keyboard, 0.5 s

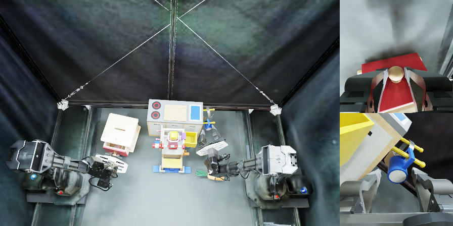R 210 1106 456, -1 21 98, 75 -65 15, 50. L -247 1191 348, -10 84 53, -94 -26 23, 23. Camera 1245, 2 90 44, 100 -2 0

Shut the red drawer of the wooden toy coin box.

L> d5 w19 x23
